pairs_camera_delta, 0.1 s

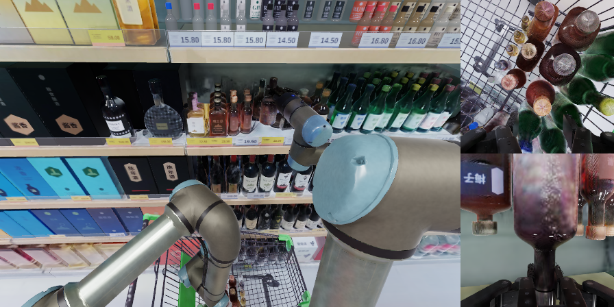R 159 -249 788, -27 -63 72, -96 16 -21, 23. L -64 625 1081, 8 74 67, -82 43 -38, 55. Camera 1871, 1 -75 -66

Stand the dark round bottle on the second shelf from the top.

R: position x=+0 y=+13 z=+12 rotation rx=+0.0 ry=+0.1 rz=+0.0 grip=-23 | L: position x=+0 y=+13 z=+9 rotation rx=-0.3 ry=+0.0 rz=+0.0 grip=-1
